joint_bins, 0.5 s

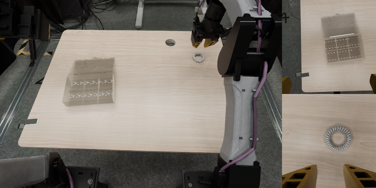R joints 0 146 144 -84 -1 -6, 499 -230 91, 6 1 -100, 10 -99 -1, 32. L joints 12 77 98 -84 6 10, 271 271 322, 47 -1 -88, 1 -100 1, 94. Camera -29 -11 574, 51 3 -86, 3 -100 -1

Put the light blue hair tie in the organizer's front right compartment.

129 134 129 133 128 130 82 128 128 128 128 128 128 255
